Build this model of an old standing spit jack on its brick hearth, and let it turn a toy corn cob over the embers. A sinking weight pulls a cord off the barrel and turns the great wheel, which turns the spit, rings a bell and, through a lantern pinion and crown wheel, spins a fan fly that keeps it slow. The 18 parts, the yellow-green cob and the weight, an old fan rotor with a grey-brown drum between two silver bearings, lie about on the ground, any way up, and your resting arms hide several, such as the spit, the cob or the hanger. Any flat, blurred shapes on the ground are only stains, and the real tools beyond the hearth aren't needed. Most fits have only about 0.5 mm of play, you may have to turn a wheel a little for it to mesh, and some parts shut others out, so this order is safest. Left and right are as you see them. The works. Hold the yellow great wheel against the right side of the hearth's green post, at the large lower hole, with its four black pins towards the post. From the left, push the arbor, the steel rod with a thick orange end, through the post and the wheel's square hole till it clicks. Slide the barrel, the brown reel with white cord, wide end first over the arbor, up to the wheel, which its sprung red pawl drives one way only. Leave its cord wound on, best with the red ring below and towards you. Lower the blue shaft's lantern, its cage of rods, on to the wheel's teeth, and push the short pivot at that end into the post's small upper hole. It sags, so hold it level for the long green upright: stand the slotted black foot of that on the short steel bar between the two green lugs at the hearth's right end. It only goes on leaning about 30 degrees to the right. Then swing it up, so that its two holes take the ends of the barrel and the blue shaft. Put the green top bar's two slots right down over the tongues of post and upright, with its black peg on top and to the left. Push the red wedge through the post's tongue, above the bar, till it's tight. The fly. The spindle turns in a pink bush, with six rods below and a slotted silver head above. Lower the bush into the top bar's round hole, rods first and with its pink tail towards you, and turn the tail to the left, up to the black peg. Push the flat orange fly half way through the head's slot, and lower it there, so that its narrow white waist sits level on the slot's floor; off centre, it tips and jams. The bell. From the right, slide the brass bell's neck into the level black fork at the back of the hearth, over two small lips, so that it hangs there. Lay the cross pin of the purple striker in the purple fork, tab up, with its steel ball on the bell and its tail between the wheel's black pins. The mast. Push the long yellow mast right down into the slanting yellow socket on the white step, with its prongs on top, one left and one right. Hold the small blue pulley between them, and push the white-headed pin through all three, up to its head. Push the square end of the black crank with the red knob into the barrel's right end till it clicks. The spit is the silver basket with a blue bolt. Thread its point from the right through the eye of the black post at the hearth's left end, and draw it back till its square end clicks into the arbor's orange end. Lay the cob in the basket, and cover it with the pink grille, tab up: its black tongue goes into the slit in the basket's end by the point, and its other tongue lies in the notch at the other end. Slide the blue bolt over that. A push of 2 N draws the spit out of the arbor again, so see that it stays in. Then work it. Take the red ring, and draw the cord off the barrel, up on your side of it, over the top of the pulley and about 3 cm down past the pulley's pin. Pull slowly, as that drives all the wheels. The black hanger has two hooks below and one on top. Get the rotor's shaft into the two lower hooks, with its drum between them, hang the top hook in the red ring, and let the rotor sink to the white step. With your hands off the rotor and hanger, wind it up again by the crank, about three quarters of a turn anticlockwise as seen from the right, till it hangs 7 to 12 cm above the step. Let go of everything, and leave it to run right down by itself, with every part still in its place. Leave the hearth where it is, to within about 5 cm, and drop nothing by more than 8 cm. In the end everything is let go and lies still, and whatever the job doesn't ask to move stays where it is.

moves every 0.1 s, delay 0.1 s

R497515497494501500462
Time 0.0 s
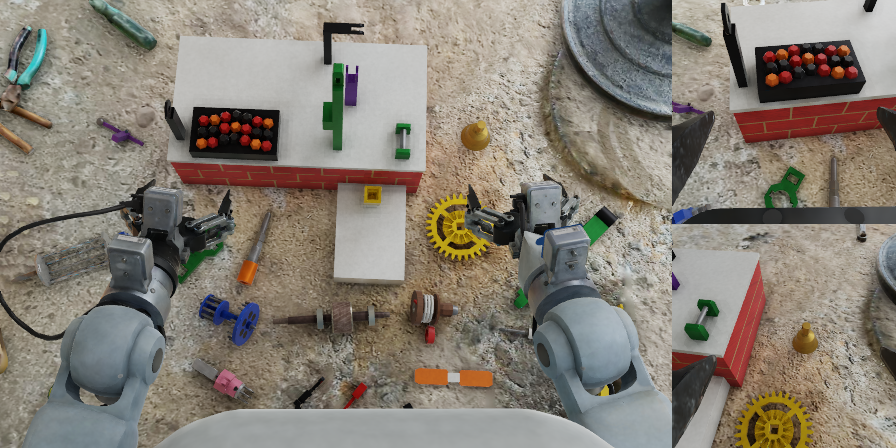C575 R558750332486560578599504515098e594693186 L457745329513560579599498486102e426693179

R495530494487502500462
R493530495488502500470
R494528496488502500489e501509520
R493534493486502501500e507508525
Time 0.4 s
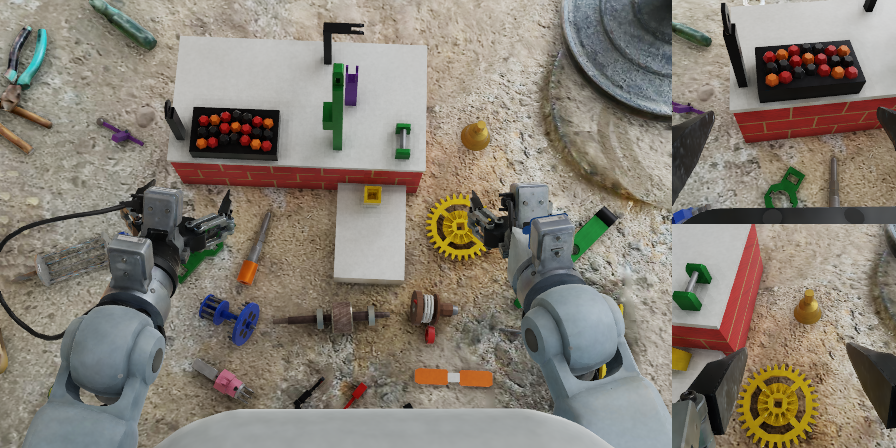C575 R556763328488574566599506511065e595695192 L457745329513560579599498486102e426693179

R495529496488501500500
R495530496488501500500
R495531495487501499500e539493546
R495529496488500498500e531493544
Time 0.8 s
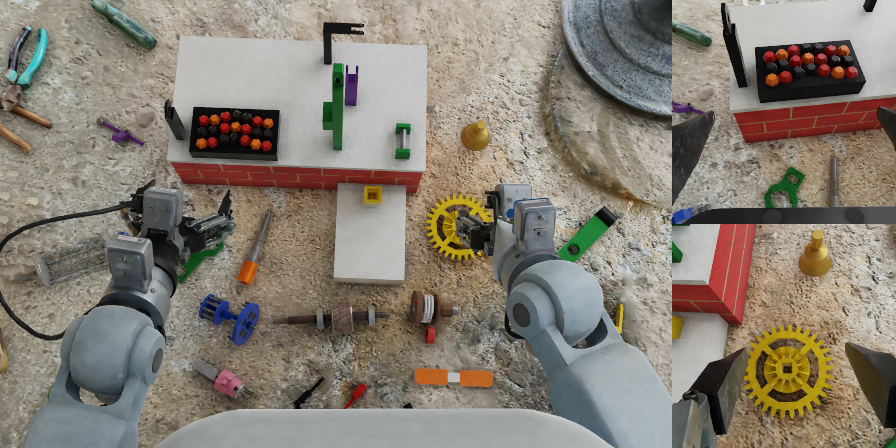C575 R554774325489584553599509507065e601696202 L457745329513560579599498486102e426693179

R497516500494499498500
R498513500495500499500
R498515497494501500500e507498519
R499515498494501500500e509497520
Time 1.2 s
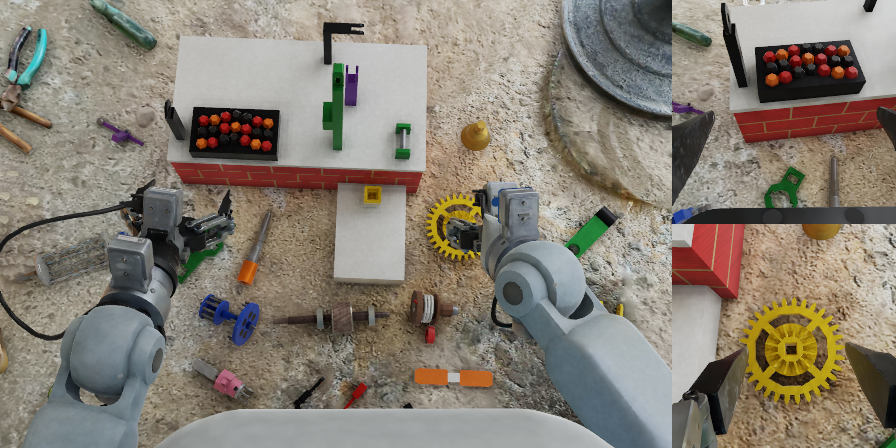C575 R552780324490589545599508506065e606695213 L457745329513560579599498486102e426693179

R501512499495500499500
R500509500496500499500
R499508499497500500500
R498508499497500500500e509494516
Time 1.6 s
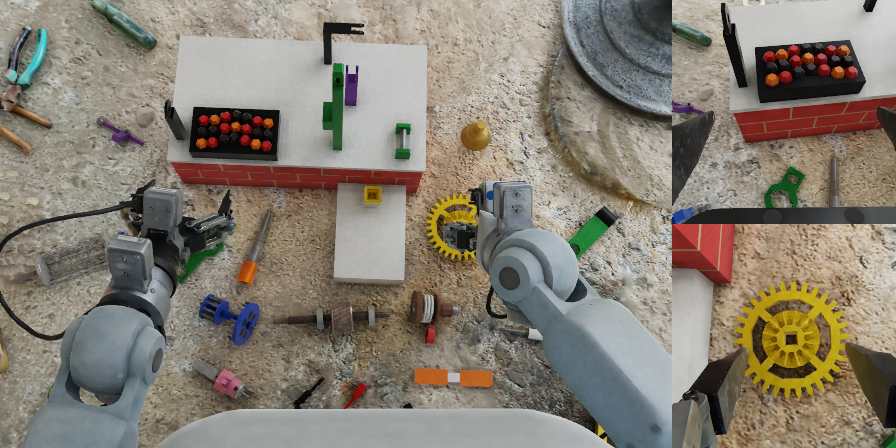C575 R552784324491591540600508505065e608694219 L457745329513560579599498486102e426693179

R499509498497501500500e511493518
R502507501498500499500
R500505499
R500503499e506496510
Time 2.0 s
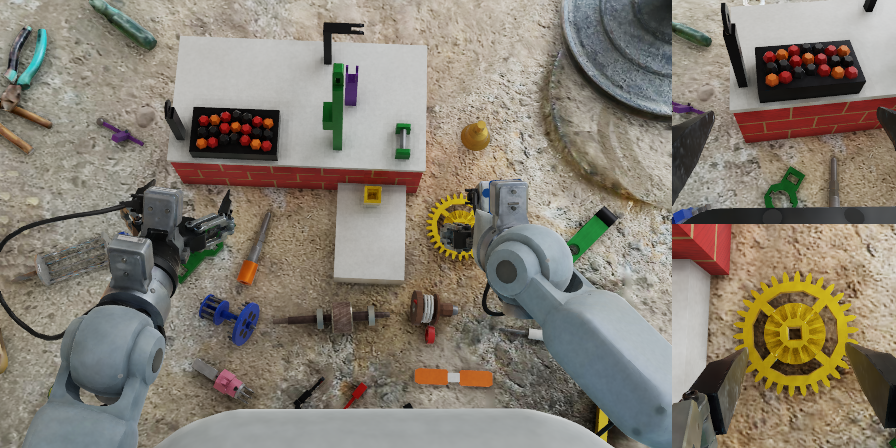C575 R552787323491592537600508504065e611692224 L457745329513560579599498486102e426693179

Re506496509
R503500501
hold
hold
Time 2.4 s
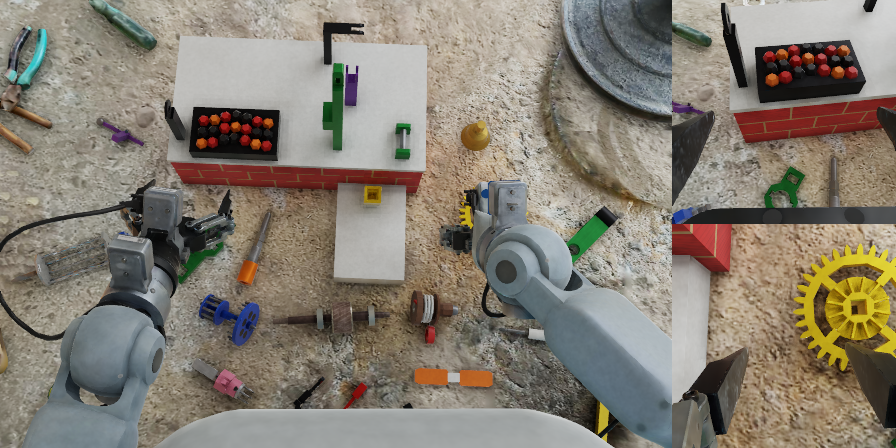C575 R551787322491593537600508504065e612691225 L457745329513560579599498486102e426693179

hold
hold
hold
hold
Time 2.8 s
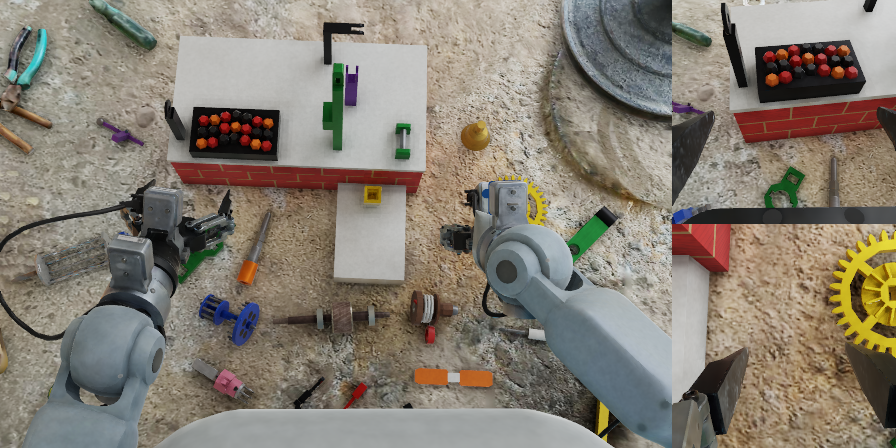C575 R551787323491593537600508504065e612691225 L457745329513560579599498486102e426693179

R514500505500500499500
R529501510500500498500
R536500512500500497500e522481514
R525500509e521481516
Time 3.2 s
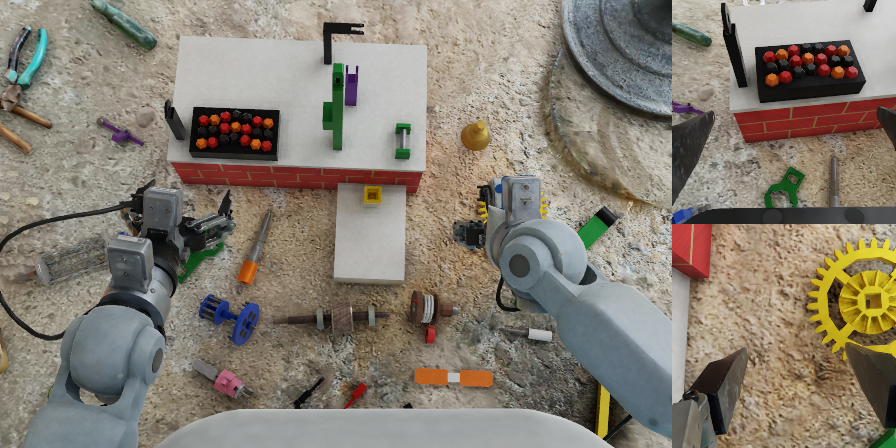C575 R560787325493593537600506503065e616688227 L457745329513560579599498486102e426693179

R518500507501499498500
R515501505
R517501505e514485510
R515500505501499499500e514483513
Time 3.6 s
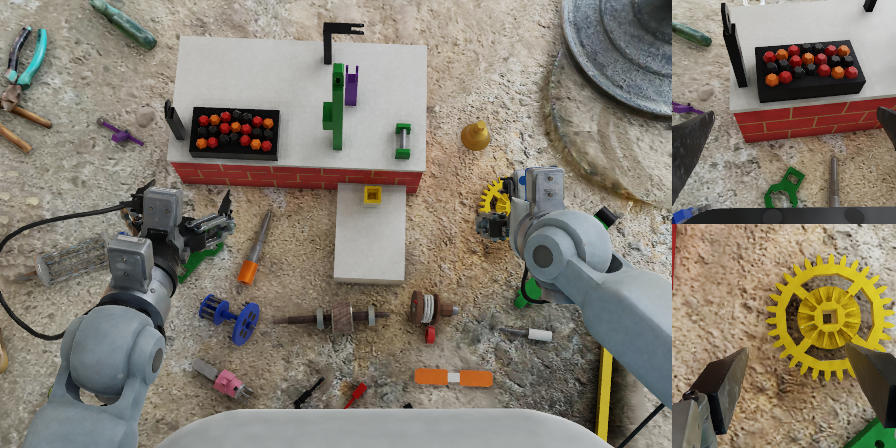C575 R568787329494592538600505504065e622682232 L457745329513560579599498486102e426693179

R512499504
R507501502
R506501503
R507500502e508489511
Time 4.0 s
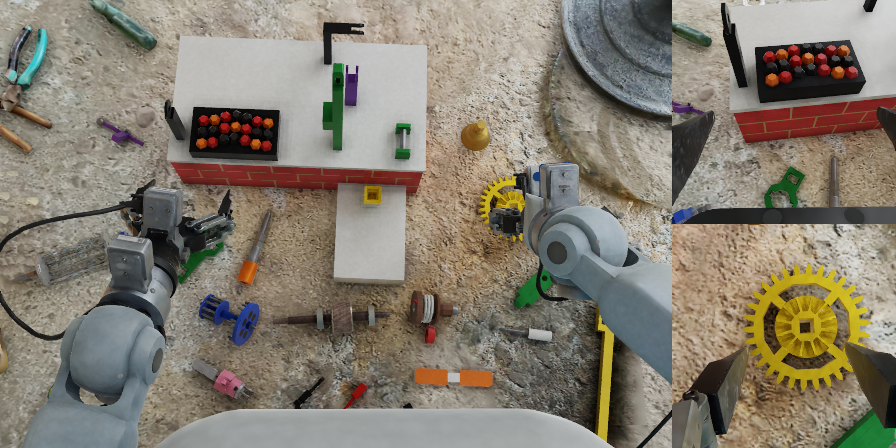C575 R571787330494592538600504505065e625678235 L457745329513560579599498486102e426693179

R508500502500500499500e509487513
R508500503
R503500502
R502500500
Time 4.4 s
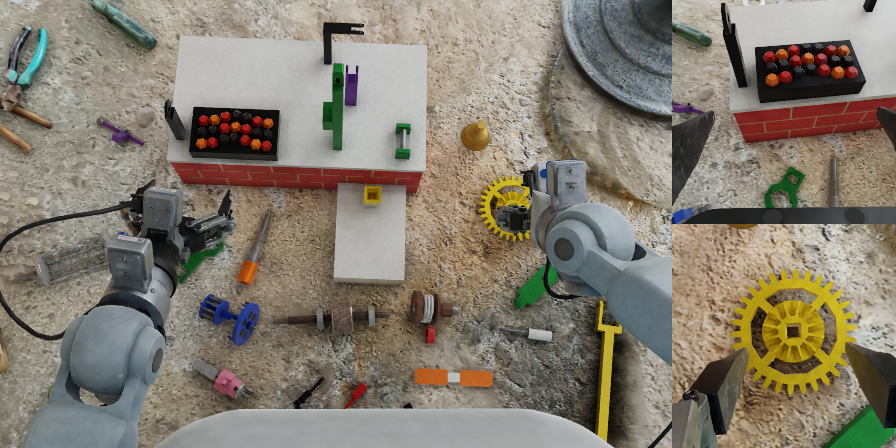C575 R573787331495592538600503505065e627675237 L457745329513560579599498486102e426693179

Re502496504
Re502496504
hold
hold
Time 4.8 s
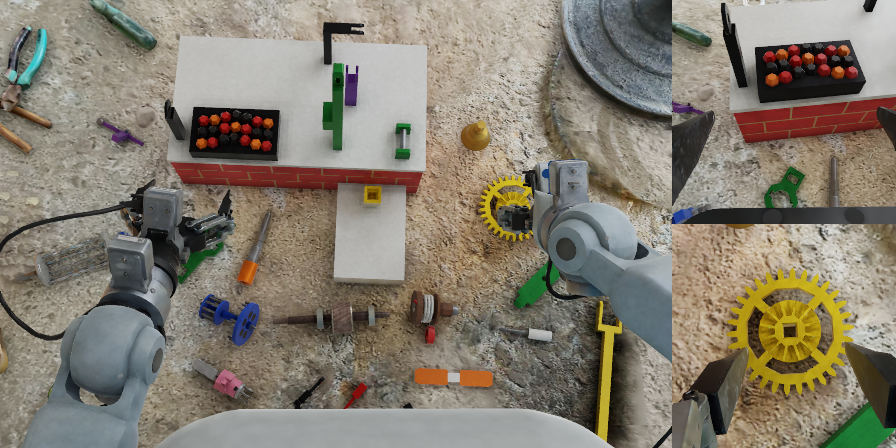C575 R574787330495592538600503505065e626675238 L457745329513560579599498486102e426693179

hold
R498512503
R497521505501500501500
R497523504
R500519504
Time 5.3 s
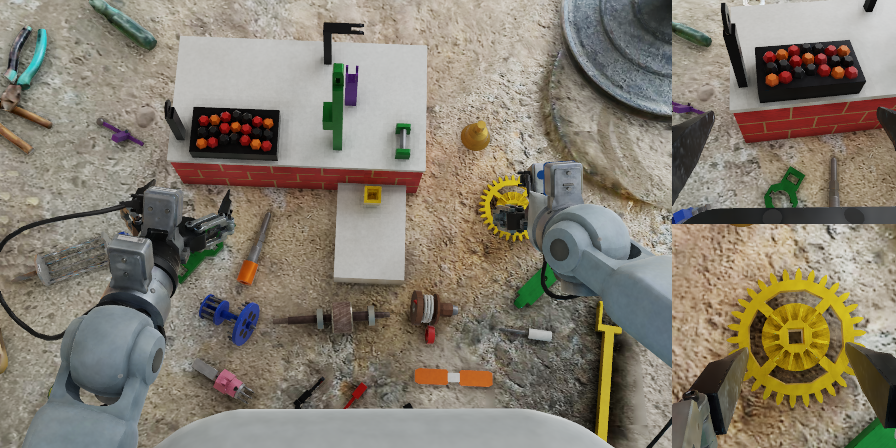C575 R573793332494592539600504505065e625677240 L457745329513560579599498486102e426693179

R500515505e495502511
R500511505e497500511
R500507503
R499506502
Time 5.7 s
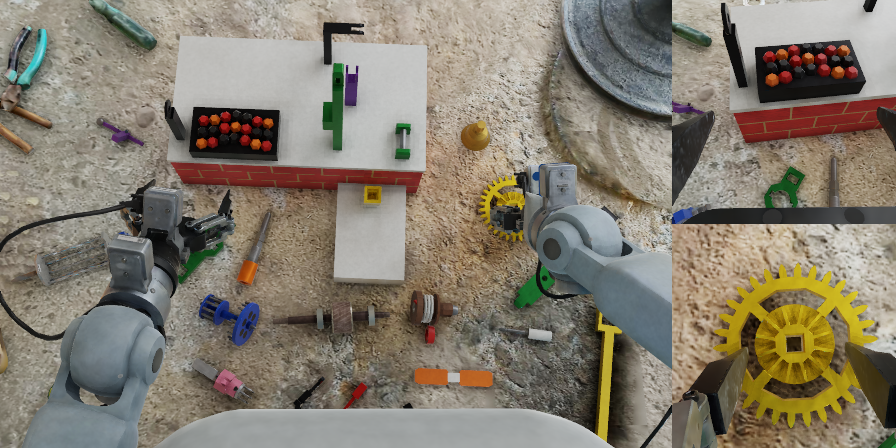C575 R573798334495592539600504505065e623678243 L457745329513560579599498486102e426693179

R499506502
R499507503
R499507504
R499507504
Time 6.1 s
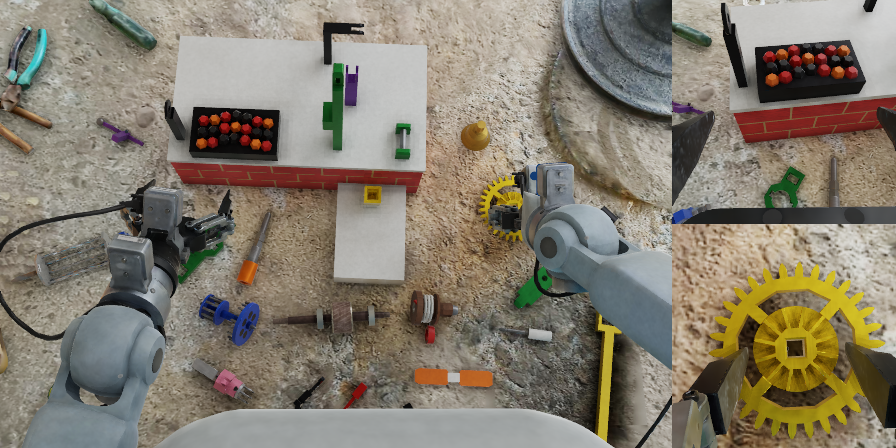C575 R572800335494592539600504505065e622679244 L457745329513560579599498486102e426693179

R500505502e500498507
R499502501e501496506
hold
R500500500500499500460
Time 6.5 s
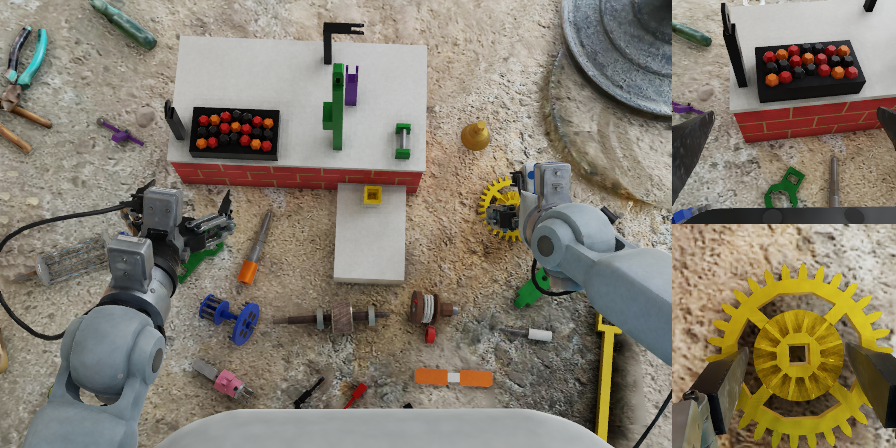C575 R572801335494592539600504505065e621679245 L457745329513560579599498486102e426693179

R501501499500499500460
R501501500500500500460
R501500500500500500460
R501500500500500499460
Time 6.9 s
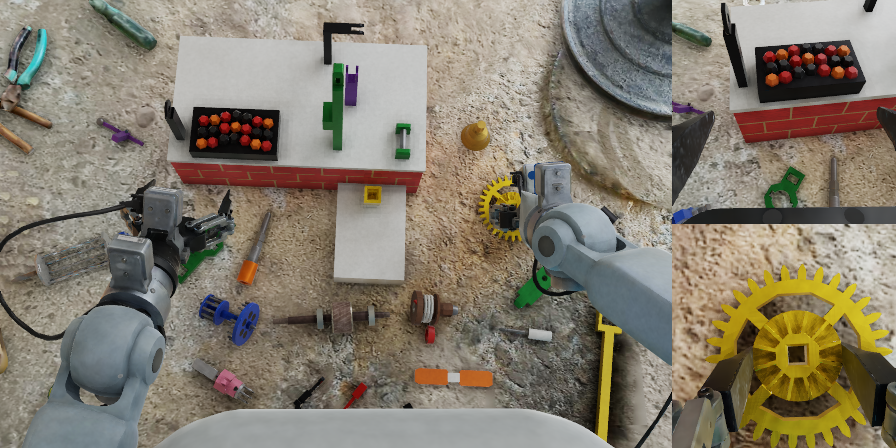C575 R572801335494592539600504506056e621678246 L457745329513560579599498486102e426693179

hold
hold
hold
hold
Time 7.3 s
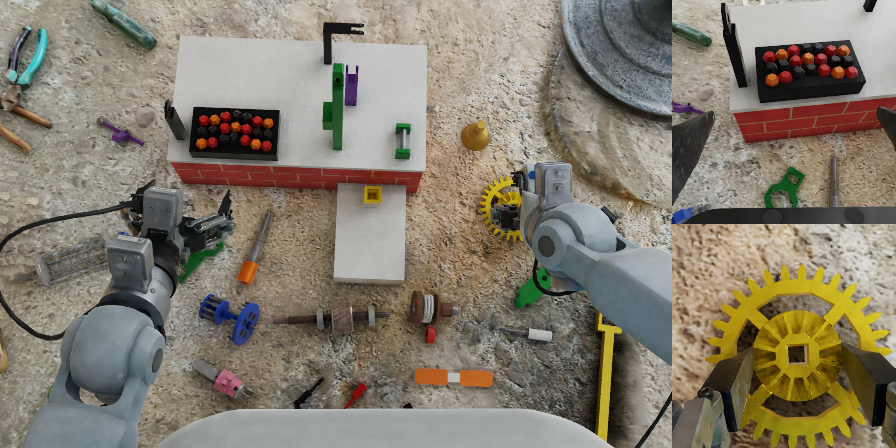C575 R572800335494592538600504506056e624676244 L457745329513560579599498486102e426693179

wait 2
R496478498500500502490
R494455497500500504490
R485449497502501511490
R474456494502501518490
R471465489500500520490
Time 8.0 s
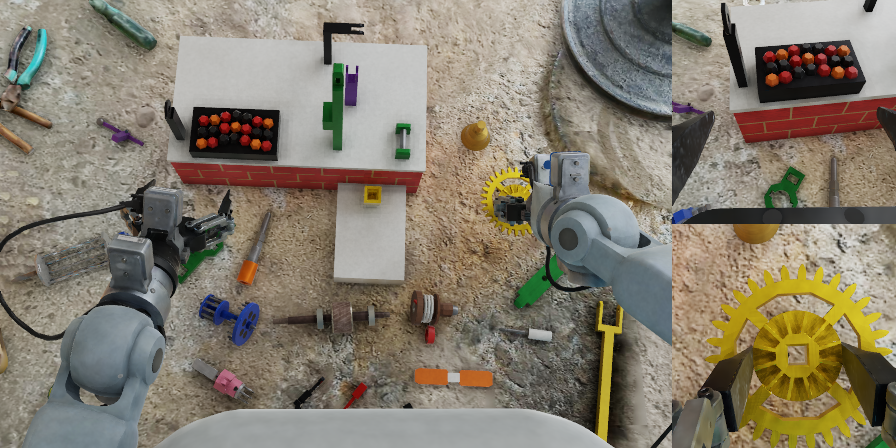C575 R565783332478590538598521505056e630670241 L457745329513560579599498486102e426693179

R474468491501501519490
R475470495501501519490
R474472494500501519490
R476474498501501519490
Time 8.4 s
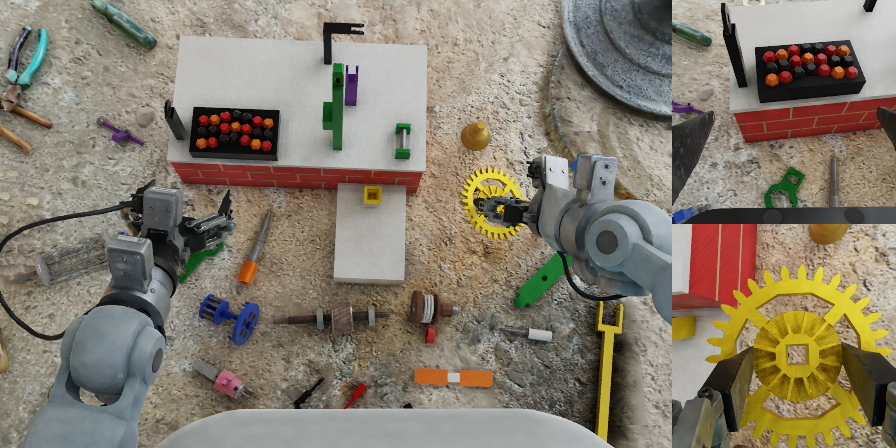C575 R554771329455581538588548503056e634664236 L457745329513560579599498486102e426693179

R475475500501501519490
R477478502500502519490
R479479505500502519490
R479482508501502519490
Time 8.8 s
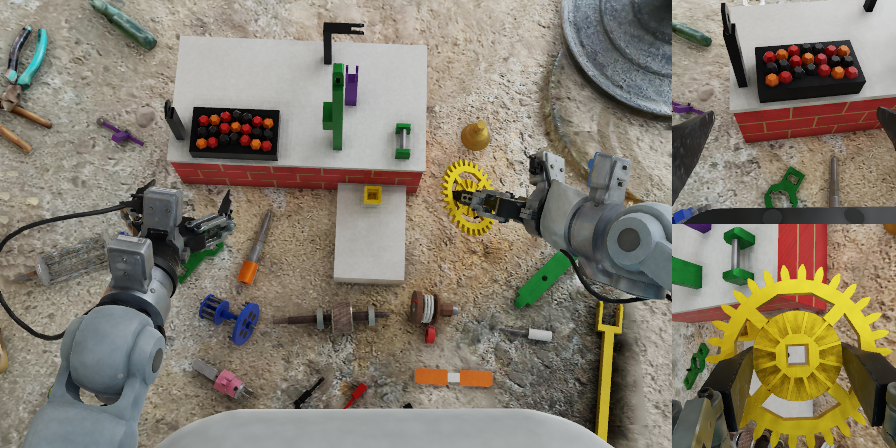C575 R544762329437567539574568502056e635664235 L457745329513560579599498486102e426693179

R478484510501502519490
R478486512500502519490
R479487515500502519490
R479489519500502519490
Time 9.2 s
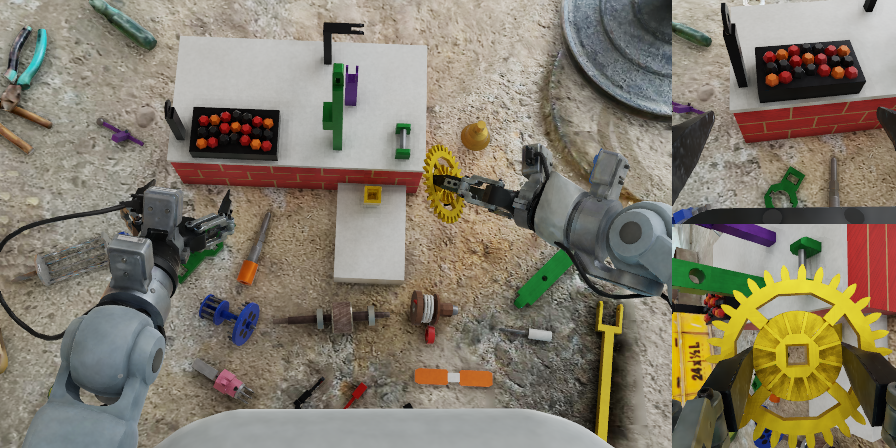C575 R533755332421547539552585501056e631669236 L457745329513560579599498486102e426693179

R479489522500502519490
R480491525500502519490
R480492527500502519490
R483495528500502517490e474520525
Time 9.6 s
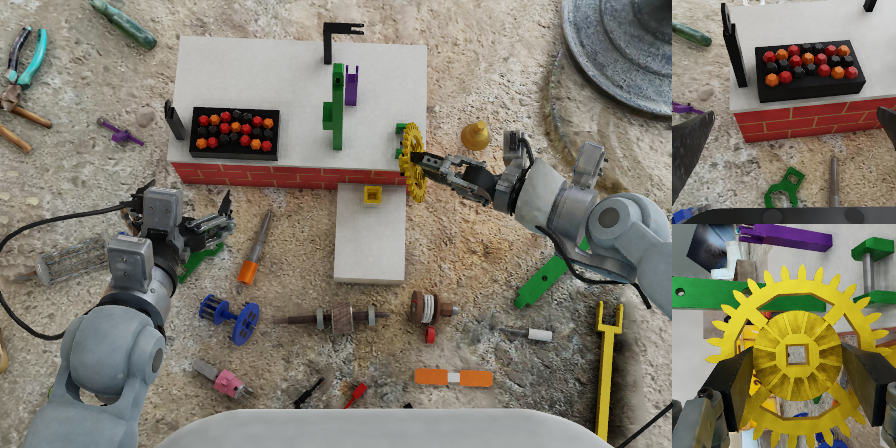C575 R521749342411521540523597499056e621679242 L457745329513560579599498486102e426693179

R486498525500502514490e476515525
R489500520500502511490
R495501511500501506490
R497500510500501505490
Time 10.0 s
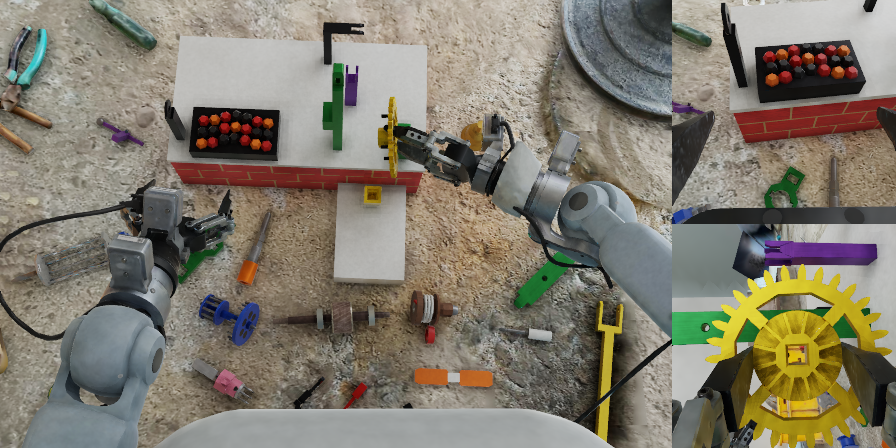C575 R516749347409510541510599499056e613685249 L457745329513560579599498486102e426693179

R497498511501501506490
R493498511500501506490e489501517
R496500509500501504490e493498516
R497500508501500503490
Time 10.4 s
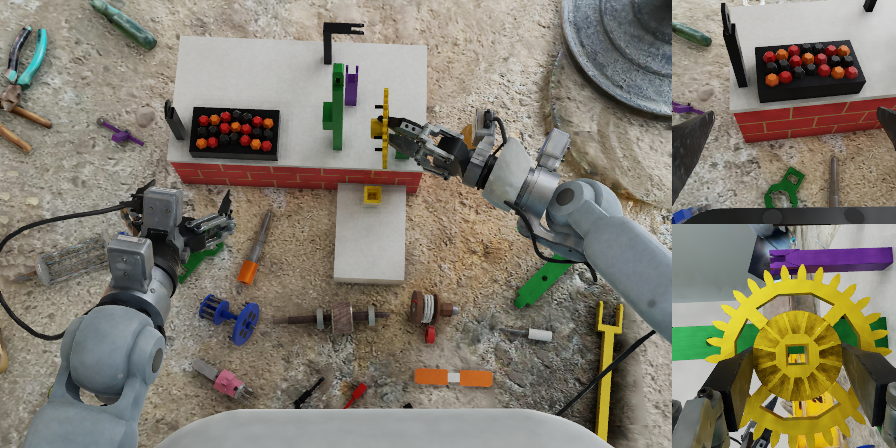C575 R514748351409503542503600499056e609687253 L457745329513560579599498486102e426693179

R497499507500500504490
R497499507500500504490
R498499507500501504490
R498499505
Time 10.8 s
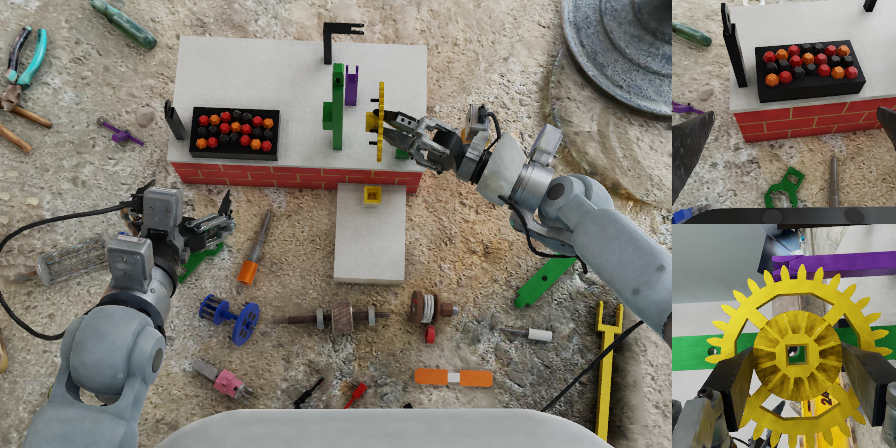C575 R512748353409498542497600499056e605687257 L457745329513560579599498486102e426693179

R500499503e501496507
R502498503e502495507
R502499501
R503499501
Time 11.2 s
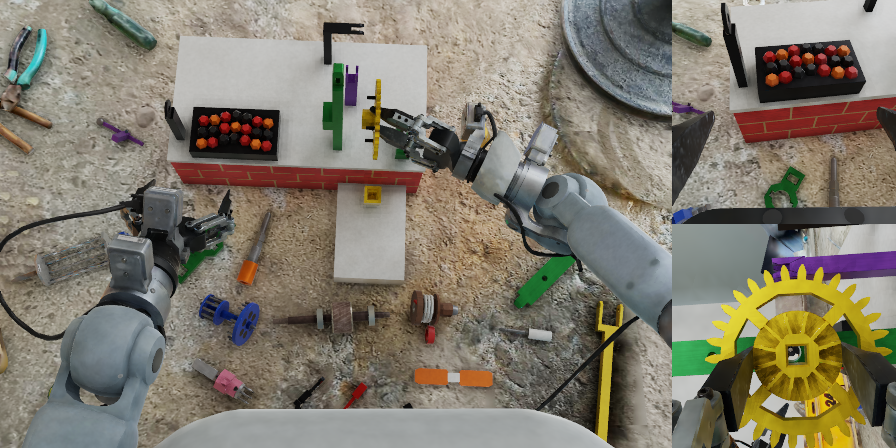C575 R512748353409498542496600498056e605687258 L457745329513560579599498486102e426693179

R503499502
R502499502
R502499502
R501498501
R501498501
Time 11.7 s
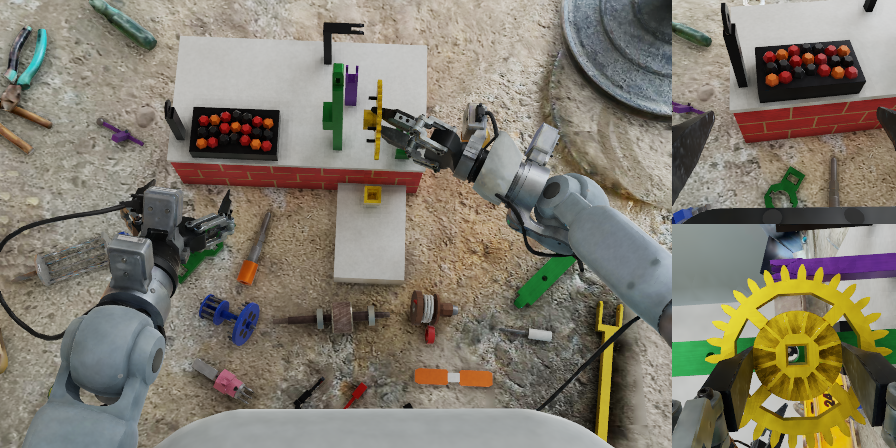C575 R512747353409497542496600498056e605687258 L457745329513560579599498486102e426693179

R501498501
R501498501
R501498501
R501498501
R501498501
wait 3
R495499501
R490498502
R490498501501500500490
R490498500
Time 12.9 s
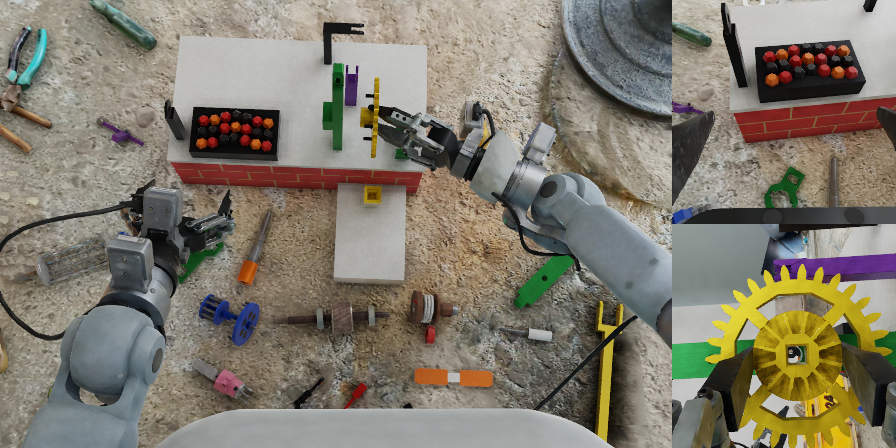C575 R510747354410497543496600499056e604687258 L457745329513560579599498486102e426693179

R492499500
R491500500e498497508
R492500500e499496509
R491501498
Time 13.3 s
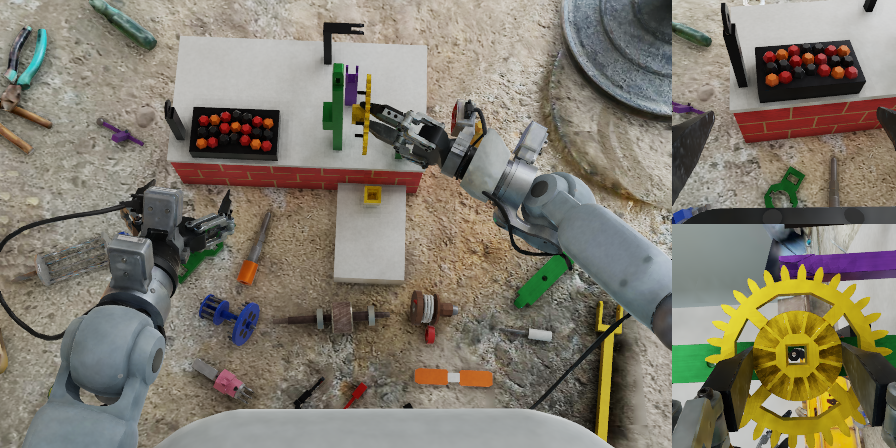C575 R507746354410497543496600499056e604687259 L457745329513560579599498486102e426693179

R492501499
R494501500
R496500499
hold
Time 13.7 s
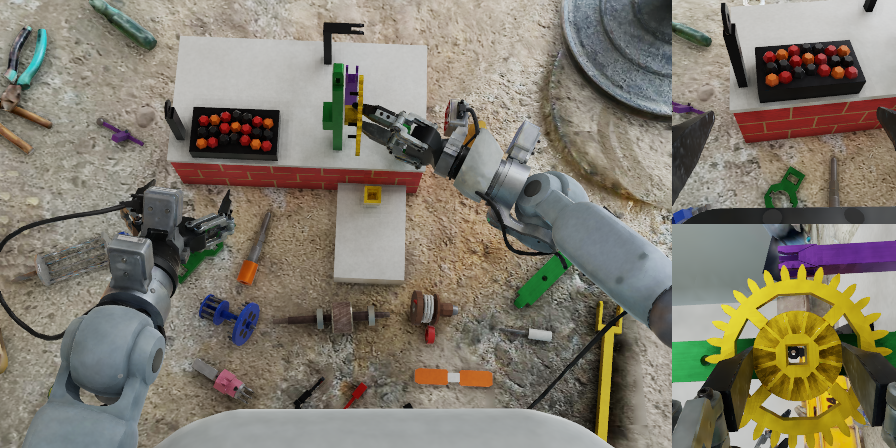C575 R505746354410497543496600500056e603686261 L457745329513560579599498486102e426693179

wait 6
R500502500
R500502499500499500490
R500502499
hold
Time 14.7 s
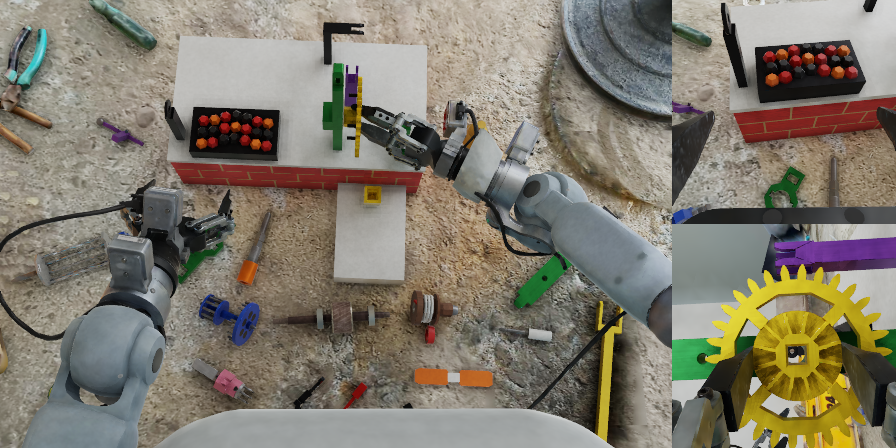C575 R505747354409497542496600499056e603686261 L457745329513560579599498486102e426693179

hold
hold
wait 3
L504513492495501502462
L507526484489503503462
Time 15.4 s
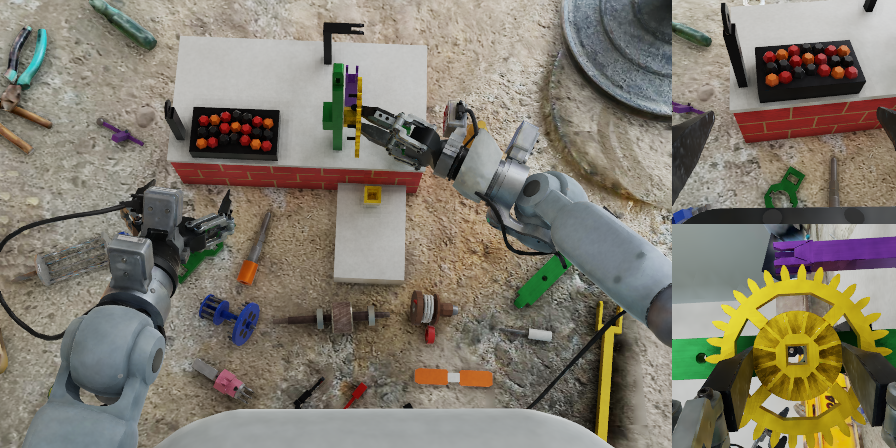C575 R505747354409497542496600499056e603687261 L457747328512562578599499485092e425693180

L508524485490503503472
L507523486490503503491e487500511
L508529483488503503500e486501514
L507525486490503503500
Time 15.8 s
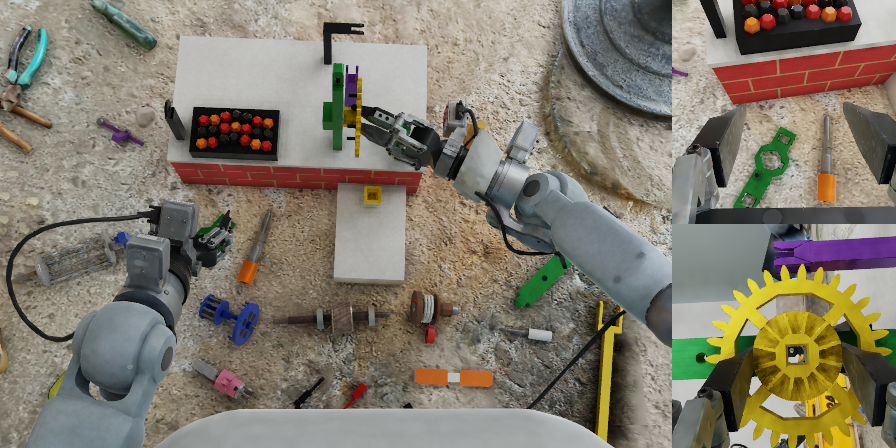C575 R505747354409497542496600499056e603687261 L460758322513574566598500481065e421693184

L508525485490503503500
L508528483488503504500
L506525485490504504500e449487545
L507525486490505504500e461488546
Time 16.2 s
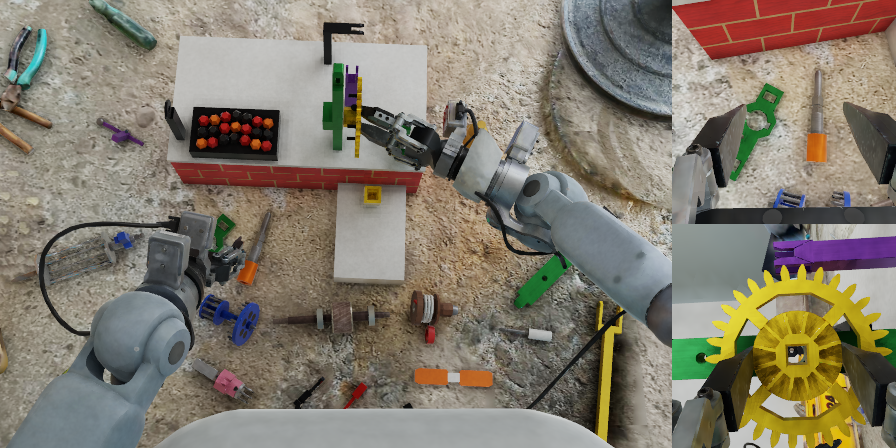C575 R505747354409497542496600499056e603687261 L463768315512584553598500478065e409691194

L508526484489504504500
L506524487490504504500
L505514493495502502500
L501511495496502502500
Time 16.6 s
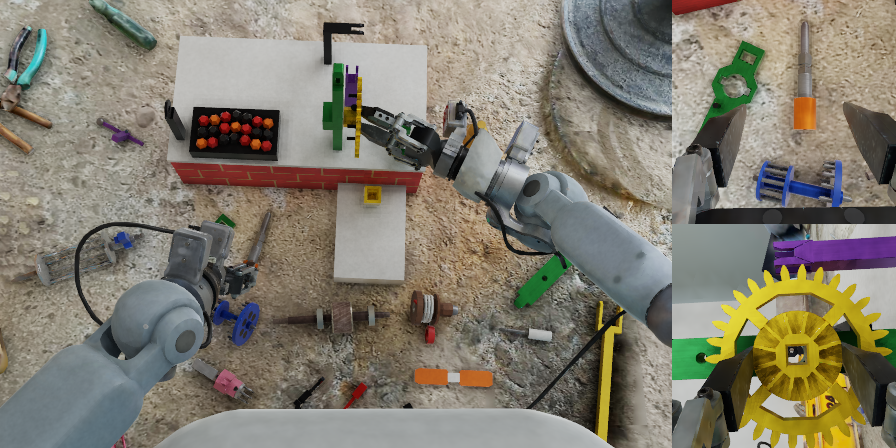C575 R505747354409497542496600499056e603687261 L466777310511590541597500474065e399688208

L503512492495502502500e492496522
L501512494495502503500e492496523
L502510496496501502500
L501508497497501501500
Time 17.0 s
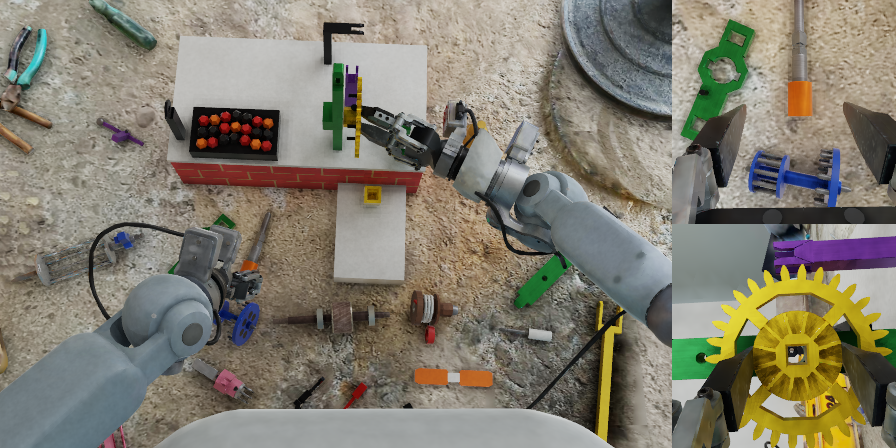C575 R505747354409497542496600499056e603687261 L468782307510593534596500472065e397687215

L501508496
L501507496498501501500e493494517
L501507496497501501500e492493522
L500506499497501502500
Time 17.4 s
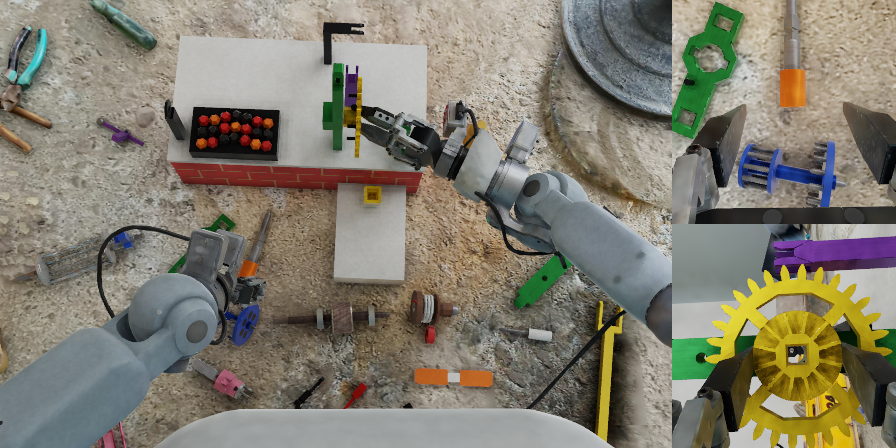C575 R505747354409497542496600499056e603687261 L469784305510594531596499471065e396686219

L500504499
L500502499e496495510
Le494494509
L498500502
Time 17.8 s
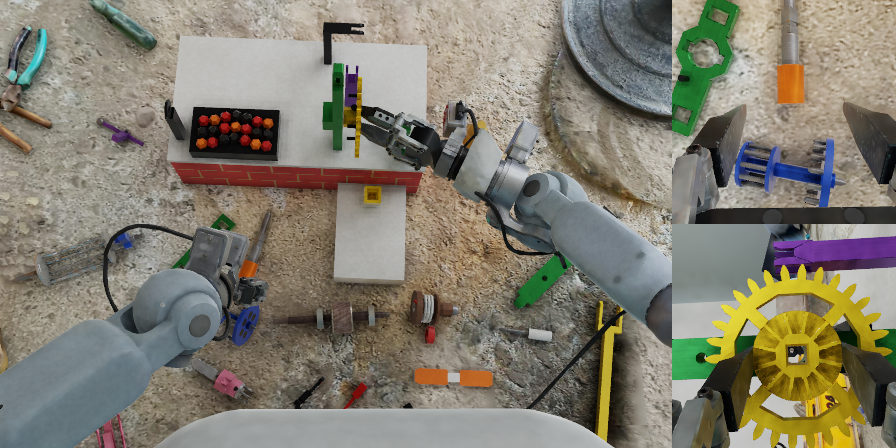C575 R505747354409497542496600499056e603687261 L469786305509595530596500471065e394685223

hold
hold
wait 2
L500512502501500500475
L501522503501500500475
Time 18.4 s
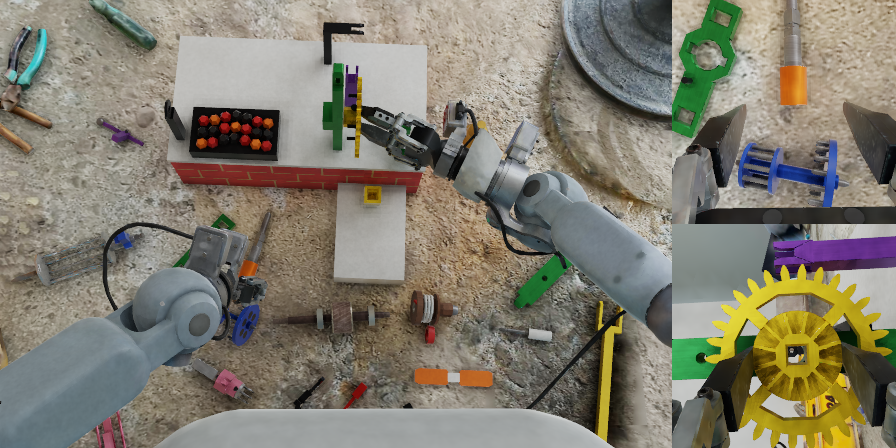C575 R505747354409497542496600499056e603687261 L469787306509595531596500471058e394685224

L501524501500500500482
L501519503500499500495e501498519
L501515504e498496522
L499512505
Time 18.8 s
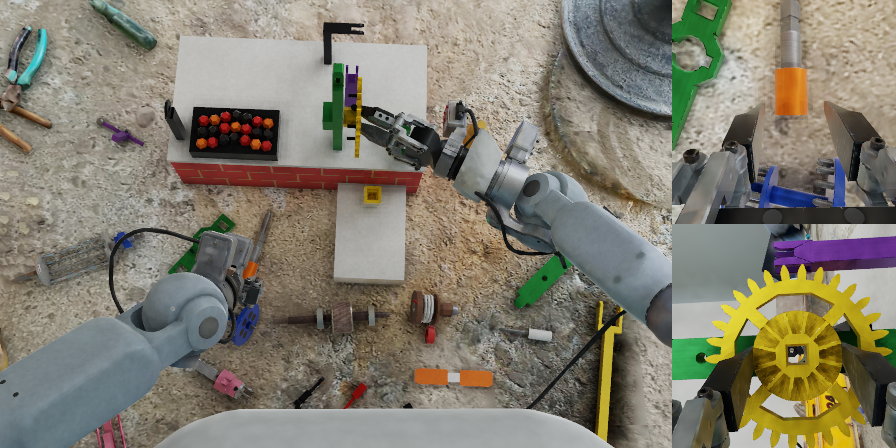C575 R505747354409497542496600499056e603687261 L469795307509595531596500472040e396686228

L499507502
L501506502
L502506503e499496514
L502507503e499495517
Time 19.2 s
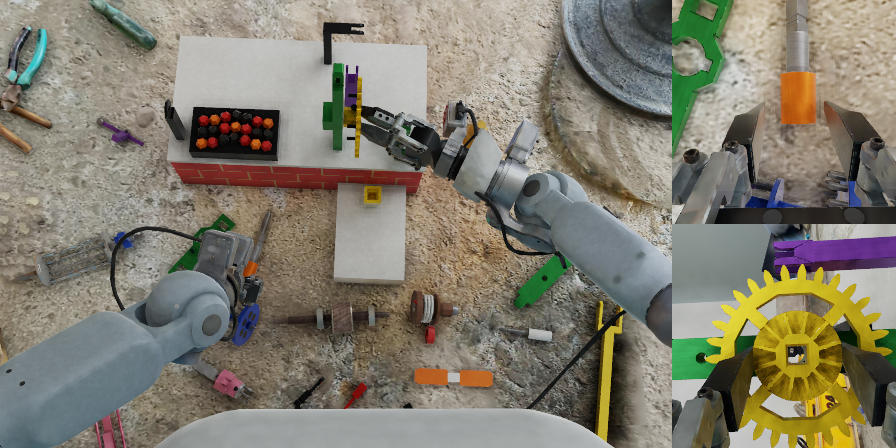C575 R505747354409497542496600499056e603687261 L470798308509595531596499472040e396686232

L499507504
L499507503
L501505501
L501502501
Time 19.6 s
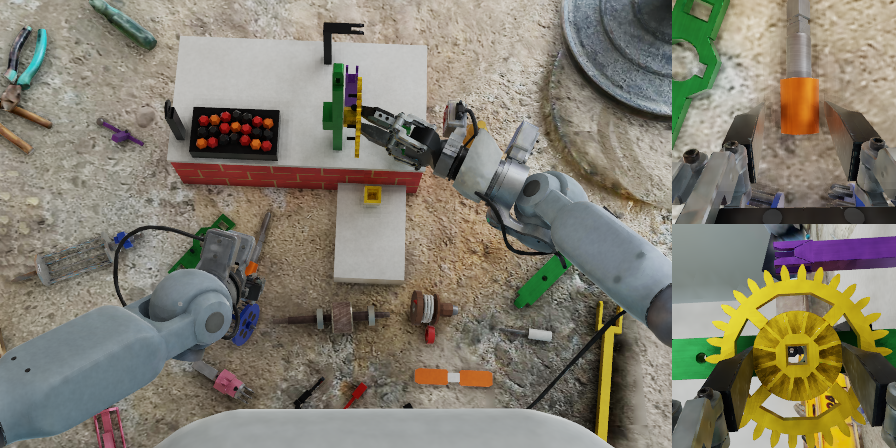C575 R505747354409497542496600499056e603687261 L469800309509595531596500472040e396685235

Le499497506
L501500500501501500460e498497506
L500500500501501501460
L500500500500500500472
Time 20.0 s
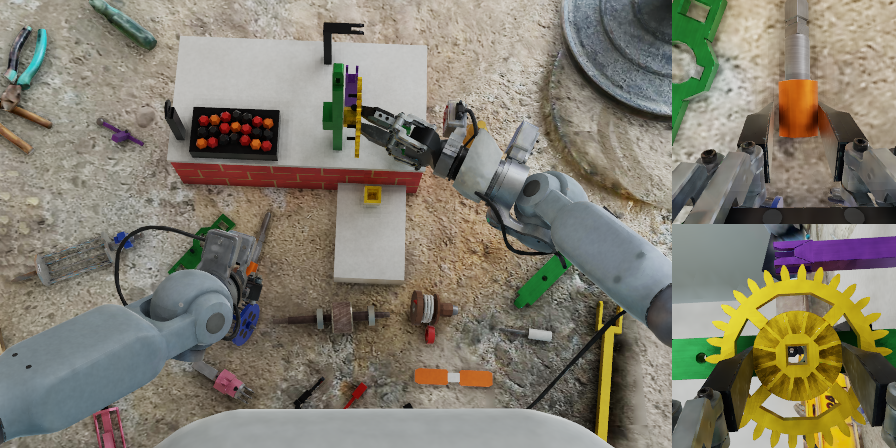C575 R505747354409497542496600499056e603687261 L470800309509595531596500472024e395684236

L500500500500500500476
L500500500500500500476
L500500500500500500476
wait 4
L500477502501502500490
L500454504501503501490
L504448515506509502490
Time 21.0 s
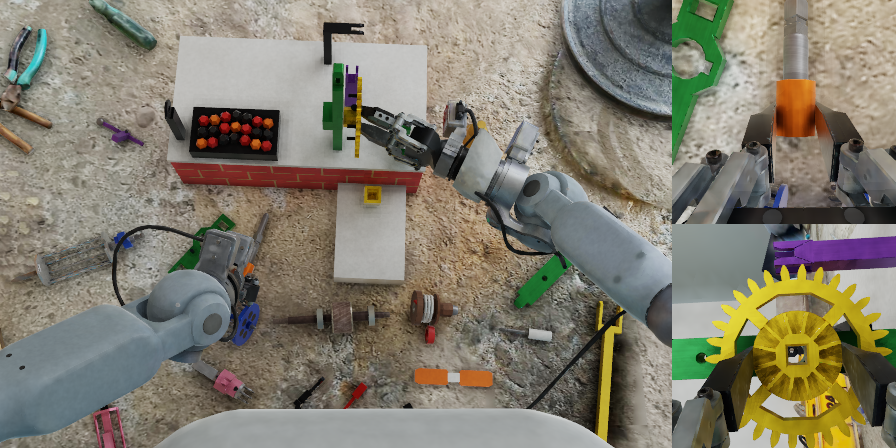C575 R505747354409497542496600499056e603687261 L468790309507594532595503468024e392681238

L509453523510514502490
L505463521509516504490e486476521
L505467521509516504490e487474524
L504468523510517505490
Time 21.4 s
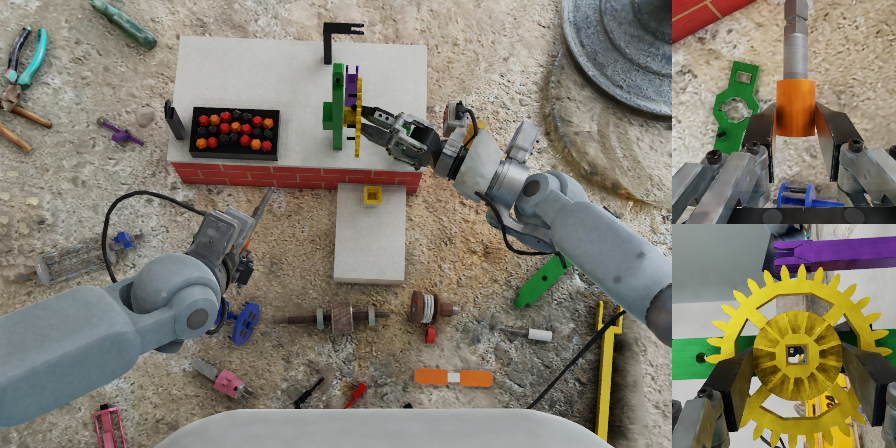C575 R505747354409497542496600499056e603687261 L469778317509591541587513452024e387673241

L503470522509517505490
L504473521509516504490
L503474522510516504490
L503477520509516505490e492475518
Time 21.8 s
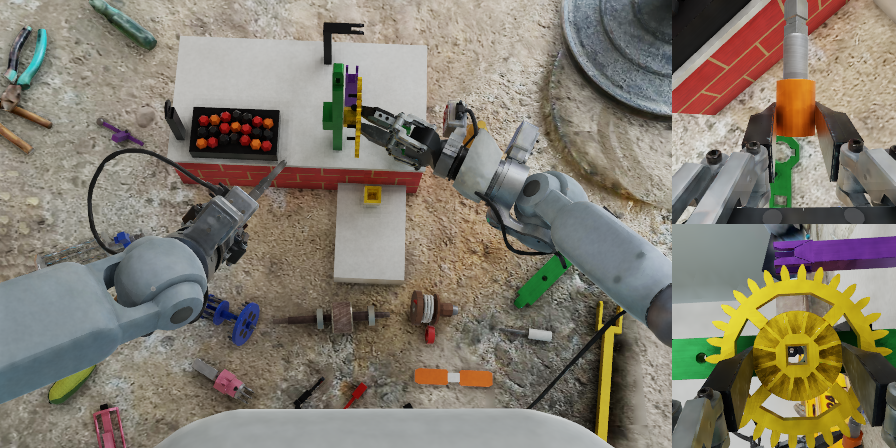C575 R505747354409497542496600499056e603687261 L470766326514585551570528434024e383664248

L502478521509515505490e493474520
L502478523510516505490
L501480522509516505490
L501483521509516505490
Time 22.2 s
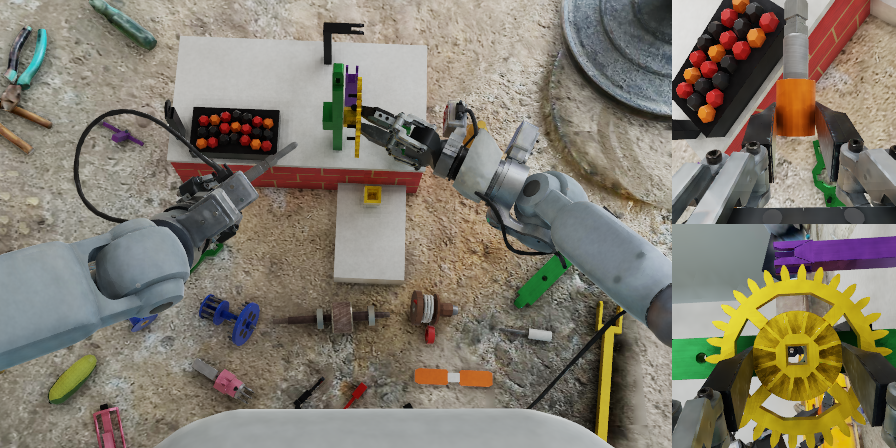C575 R505747354409497542496600499056e603687261 L470758334520579558551542425024e380656253

L500484523509515505490
L499488522509515505490
L499488524510515505490
L498491523509515505490
